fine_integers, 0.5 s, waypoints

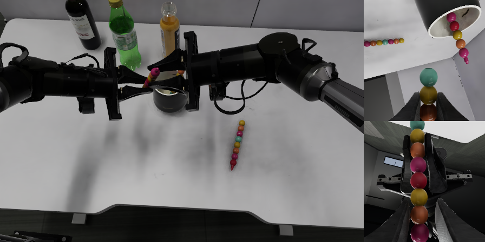R 322 70 253, 0 94 -34, -97 -8 -25, 25. L 338 102 192, 31 -82 -49, 94 18 29, 15. Camera 18 0 703, 43 3 -90, 7 -100 0
32164,6977,25327,-15995,12293,8583,2510,33814,10234,19158,14927,15139,-5246,1507

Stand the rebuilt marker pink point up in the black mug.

32731,7949,23323,-16023,12238,8534,2136,33837,10219,19194,14940,15088,-5240,0
